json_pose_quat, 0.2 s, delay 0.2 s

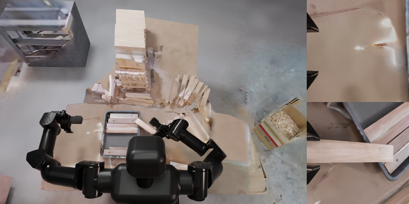R 386 -50 90, 27 39 -88, 83 -56 0, 41. L 393 560 132, -1 -5 -100, -100 1 1, 64. Camera -89 -27 1428, 48 0 -88, 2 -100 1
{"right": {"position": [0.386, -0.050, 0.090], "rotation": [0.116, -0.858, -0.452, -0.216], "gripper": 0.041}, "left": {"position": [0.393, 0.560, 0.132], "rotation": [0.021, 0.702, -0.711, 0.017], "gripper": 0.064}}

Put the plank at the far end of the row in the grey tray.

{"right": {"position": [0.390, 0.015, 0.087], "rotation": [0.136, -0.811, -0.531, -0.205], "gripper": 0.027}, "left": {"gripper": 0.065}}
